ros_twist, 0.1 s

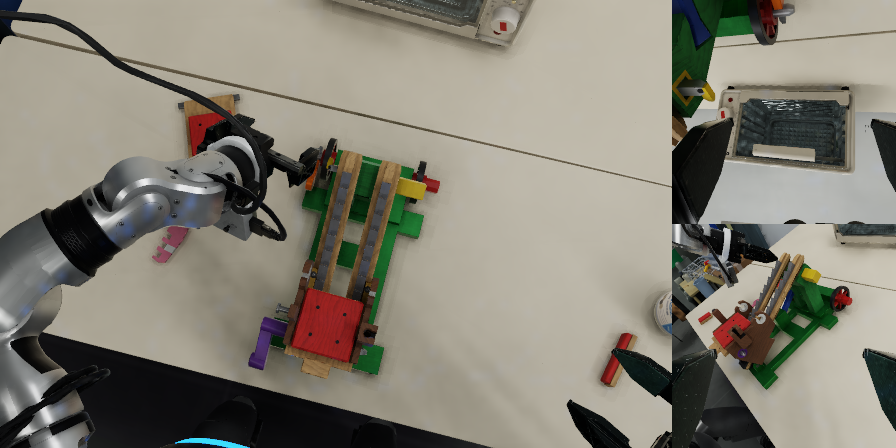R 207 -269 222, 51 82 -24, 69 -56 -45, 81. L 400 83 141, 68 -23 -70, 25 96 -8, 81. Camera 143 -40 808, 25 6 -97, 23 -97 0

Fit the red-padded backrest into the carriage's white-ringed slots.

right_twist: {linear: {x: -0.002, y: -0.002, z: -0.010}, angular: {x: 0.01, y: 0.04, z: 0.02}}
right_gripper: {position: 0.082}
left_twist: {linear: {x: 0.013, y: 0.093, z: -0.069}, angular: {x: 0.01, y: 0.28, z: 0.64}}
left_gripper: {position: 0.082}
